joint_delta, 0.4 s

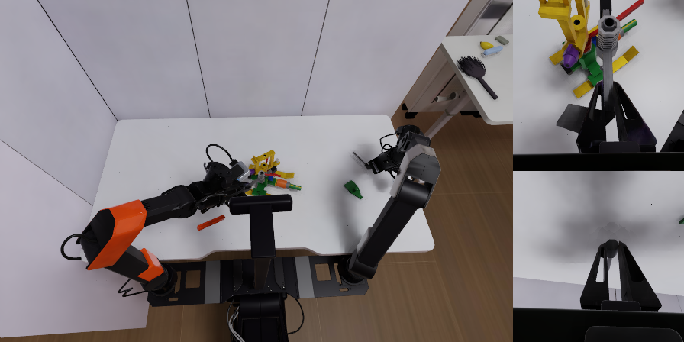R joints -27 113 -82 46 20 128, 348 -443 39, 29 19 -94, -46 89 4, 12. L joints -56 87 -58 7 3 2, 228 25 158, 45 -63 -64, -81 -58 -1, 10. Camera -144 24 921, 49 -3 -87, -5 -100 1

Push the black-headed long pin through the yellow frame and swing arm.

R497490485511500497488 L500500500500500500490
